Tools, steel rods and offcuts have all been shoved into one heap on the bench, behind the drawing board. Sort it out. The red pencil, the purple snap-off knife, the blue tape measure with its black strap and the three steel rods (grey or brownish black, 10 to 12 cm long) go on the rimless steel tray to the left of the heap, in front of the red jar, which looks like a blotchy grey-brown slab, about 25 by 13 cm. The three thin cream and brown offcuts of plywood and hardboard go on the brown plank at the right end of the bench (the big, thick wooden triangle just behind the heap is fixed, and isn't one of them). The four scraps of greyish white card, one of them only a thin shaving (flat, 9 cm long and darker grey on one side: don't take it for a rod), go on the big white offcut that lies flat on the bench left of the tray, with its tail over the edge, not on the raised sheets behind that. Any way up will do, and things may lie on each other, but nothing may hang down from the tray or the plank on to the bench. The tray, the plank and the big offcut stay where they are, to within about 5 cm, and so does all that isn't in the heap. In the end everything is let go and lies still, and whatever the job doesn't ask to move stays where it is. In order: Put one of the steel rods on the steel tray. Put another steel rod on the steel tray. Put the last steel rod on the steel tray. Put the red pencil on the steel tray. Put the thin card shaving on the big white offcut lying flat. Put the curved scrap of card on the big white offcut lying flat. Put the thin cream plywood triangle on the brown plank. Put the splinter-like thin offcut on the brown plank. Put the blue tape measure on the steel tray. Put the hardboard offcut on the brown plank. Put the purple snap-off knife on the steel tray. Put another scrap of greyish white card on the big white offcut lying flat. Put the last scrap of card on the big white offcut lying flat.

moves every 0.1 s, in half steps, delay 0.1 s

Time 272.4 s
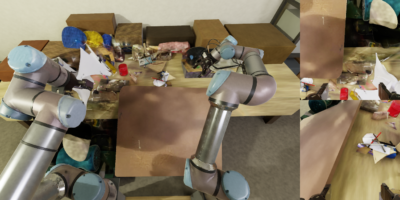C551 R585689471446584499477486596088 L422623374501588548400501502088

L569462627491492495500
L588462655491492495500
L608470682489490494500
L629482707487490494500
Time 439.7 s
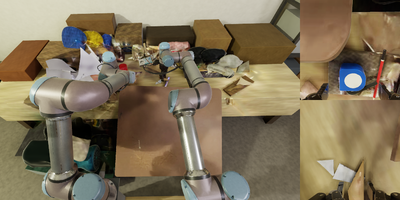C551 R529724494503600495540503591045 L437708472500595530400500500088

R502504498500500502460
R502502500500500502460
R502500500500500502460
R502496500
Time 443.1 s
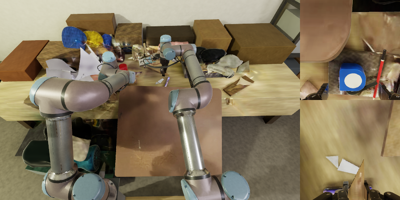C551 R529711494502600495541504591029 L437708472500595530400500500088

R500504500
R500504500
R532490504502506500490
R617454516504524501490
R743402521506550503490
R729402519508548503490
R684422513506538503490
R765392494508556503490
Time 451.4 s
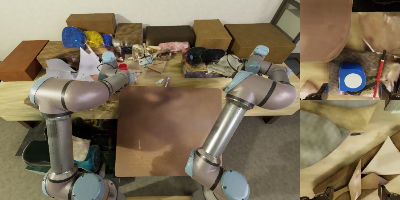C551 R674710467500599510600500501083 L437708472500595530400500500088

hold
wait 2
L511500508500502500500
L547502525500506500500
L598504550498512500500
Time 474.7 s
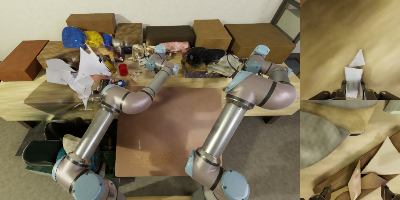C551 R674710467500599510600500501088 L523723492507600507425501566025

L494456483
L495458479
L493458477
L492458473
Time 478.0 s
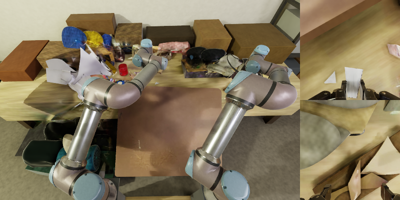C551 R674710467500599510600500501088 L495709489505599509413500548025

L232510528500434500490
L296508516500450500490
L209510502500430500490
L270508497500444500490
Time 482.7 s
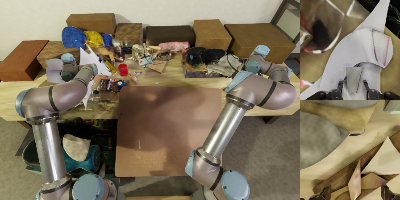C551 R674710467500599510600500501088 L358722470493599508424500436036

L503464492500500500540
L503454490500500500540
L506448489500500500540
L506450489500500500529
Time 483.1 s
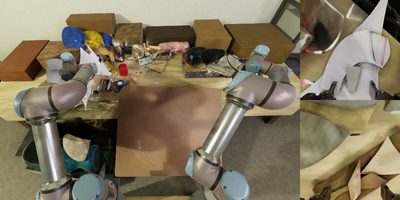C551 R674710467500599510600500501088 L358719469493599508424500436066

L506450487500500500514
L508450483500500500512
L509450481500500500507
L511450479
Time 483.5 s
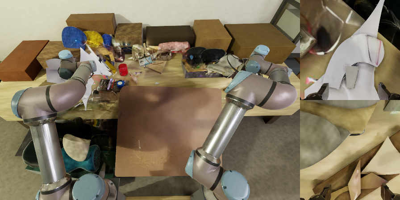C551 R674710467500599510600500501088 L359714467493599508424500435087

L511450479
L511452479
L508462483
L506472489
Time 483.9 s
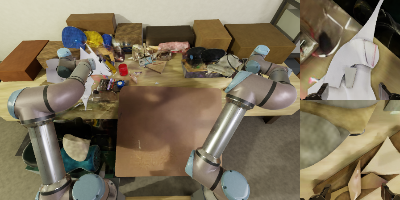C551 R674710467500599510600500501088 L360709465493599507424500435088

L505482493
L503488496
L502492498
L502492498
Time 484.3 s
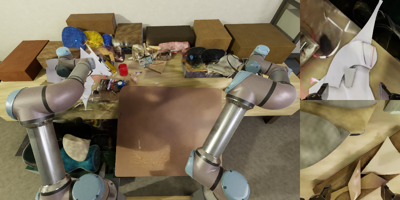C551 R674710467500599510600500501088 L360706464493599507424500435088

L502494498
L502494498
L502494498
L502494500
L502494500
L502494500
L502494500
L502496500
L502496500
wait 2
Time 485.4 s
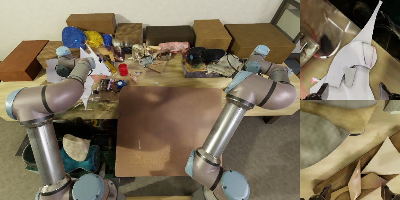C551 R674710467500599510600500501088 L360706464493599508424500435088

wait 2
L509502505500504500500
L535502521500516500500
L579504545500532498500
L631508573502552498500
L690512599502574498500
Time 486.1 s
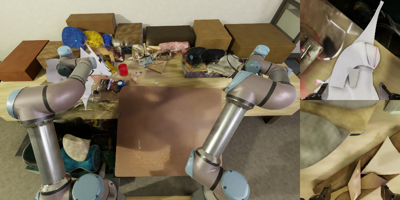C551 R674710467500599510600500501088 L364705466494599508420500440088

L747516615503594496500
L707512593502578498500
L745514596503590496500
L784516593505602497500
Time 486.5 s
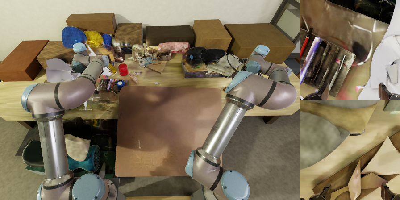C551 R674710467500599510600500501088 L389707478498599511405501469088

L734514573502582498500
L779516571505596497500
L710512547504572499500
L758516544505588497500
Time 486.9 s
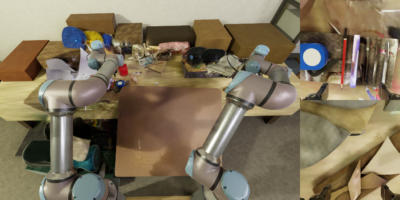C551 R674710467500599510600500501088 L419708488503599512400503506088

L802518535506602497500
L751516526506584499500
L789516515506596497500
L711514507506570499500
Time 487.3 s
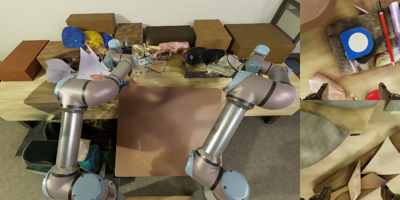C551 R674710467500599510600500501088 L451709492509599512409503542088

L743514495506580497500
L763516482506586497500
L714514483506570497500
L724514474506574497500
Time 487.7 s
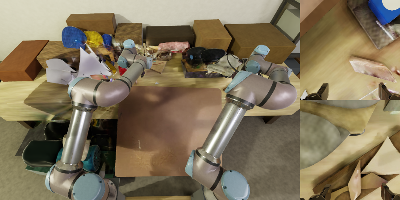C551 R674710467500599510600500501088 L480711492514599511428502569088

L710514468506570497500
L694514466506564497500
L658512469504552499500
L606510478504534499500
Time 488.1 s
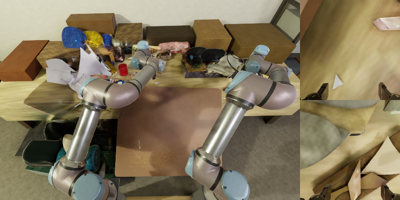C551 R674710467500599510600500501088 L505712489518598509451501587088

L562506486502520498500
L533506492500510500500
L516504498
L508504499
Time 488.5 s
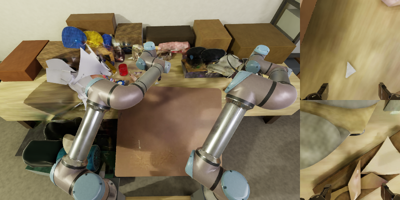C551 R674710467500599510600500501088 L515712487519598508461500592088

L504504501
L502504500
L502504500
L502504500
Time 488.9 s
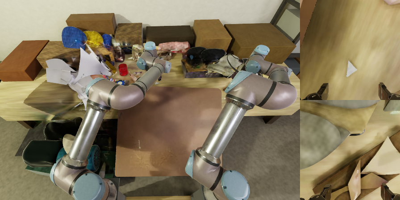C551 R674710467500599510600500501088 L516712487519598508461500592088

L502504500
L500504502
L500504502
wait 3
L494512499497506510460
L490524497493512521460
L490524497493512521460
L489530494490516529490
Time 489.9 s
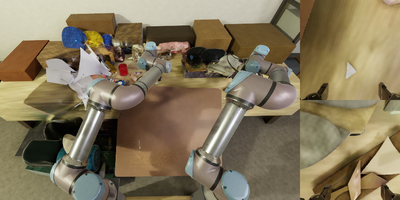C551 R674710467500599510600500501088 L515713487517598507463500593088

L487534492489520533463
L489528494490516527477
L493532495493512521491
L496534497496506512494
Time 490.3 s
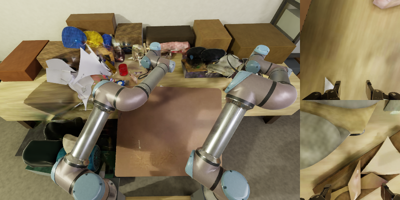C551 R674710467500599510600500501088 L514718486504600501470500595046

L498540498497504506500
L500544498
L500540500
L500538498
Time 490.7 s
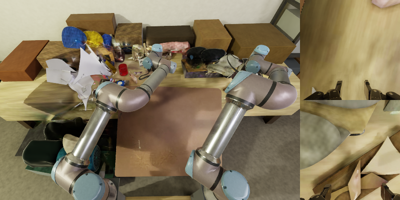C551 R674710467500599510600500501088 L513721486501600500472500596042

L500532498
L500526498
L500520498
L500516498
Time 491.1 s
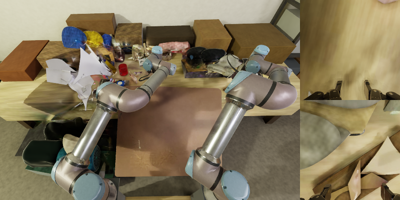C551 R674710467500599510600500501088 L513726486500600500472500596042

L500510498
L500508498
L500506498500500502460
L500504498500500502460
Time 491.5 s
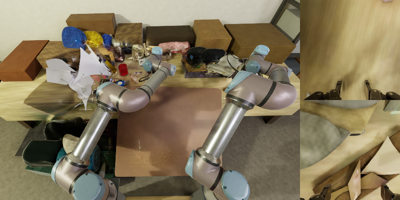C551 R674710467500599510600500501088 L513727486500600500472500596042

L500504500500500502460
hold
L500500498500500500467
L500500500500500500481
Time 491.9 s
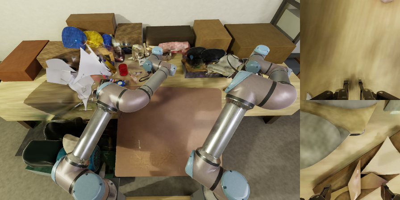C551 R674710467500599510600500501088 L513727486500600500472500596012

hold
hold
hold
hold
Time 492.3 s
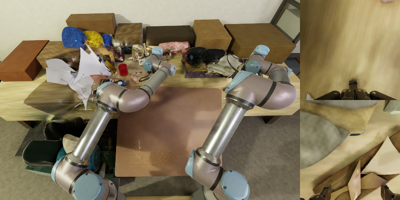C551 R674710467500599510600500501088 L513727486500600500472500596000

hold
L503488496500494500516
L505476495500488500516
L507466491500482500516
L507462491500482500516
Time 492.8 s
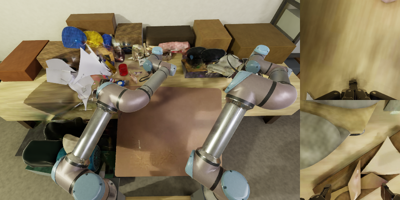C551 R674710467500599510600500501088 L513726486500600500470500596004

L512464487500472500514
L514472484500460500506
L517478480500450500512
L520482474500442500512
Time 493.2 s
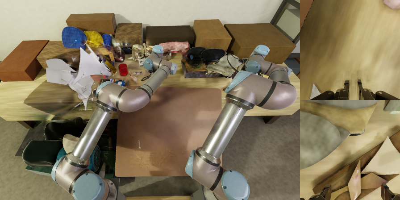C551 R674710467500599510600500501088 L515723484500600500460500592018

L520486472500438500515
L522486473500438500512
L524486471500436500515
L524486471500436500512
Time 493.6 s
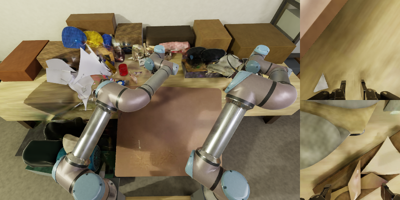C551 R674710467500599510600500501088 L517721481500600500439500579030

L524486471500436500515
L524486471500436500512
L522488473500436500515
L522488473500438500512
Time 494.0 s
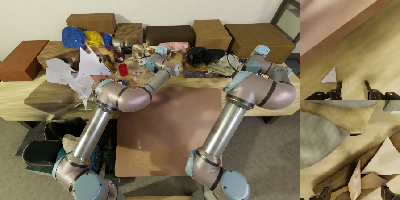C551 R674710467500599510600500501088 L520720478500600499420500560042

L517490478500450500509
L517490480500454500512
L515490480500458500508
L515490482500460500506
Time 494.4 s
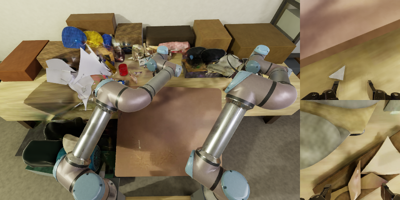C551 R674710467500599510600500501088 L522719476500600499408500540053

L510490485500468500506
L510492485500470500508
L510494485500472500506
L510494485500472500506
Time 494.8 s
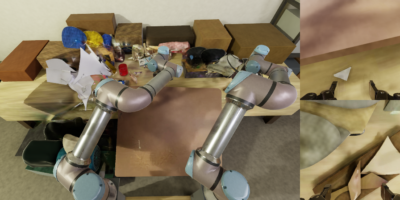C551 R674710467500599510600500501088 L523719474500600499404500526058

L510494485500472500506
L508494489502476500500
L508496489502480500500
L507498491500484500500
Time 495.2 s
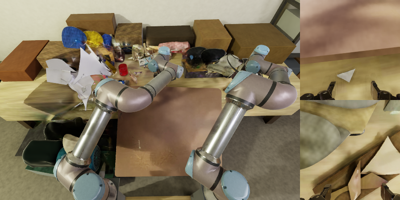C551 R674710467500599510600500501088 L525719472500600499401500516064

L505498491500486500500
L505498491500488500500
L505498491500490500500
L505498491500490500500
